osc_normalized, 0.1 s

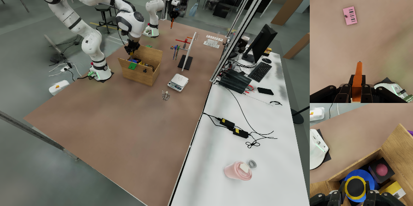R 234 -357 246, -38 17 -91, 41 91 0, 39. L 288 440 278, -12 8 -99, -67 -74 2, 15. Camera 847 -1159 868, -23 55 -81, 88 47 7

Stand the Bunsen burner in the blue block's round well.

[0.001, 0.001, -0.076, 0.000, 0.000, 0.000, 1.00, 0.000, 0.000, 0.000, 0.000, 0.000, 0.000, 1.00]
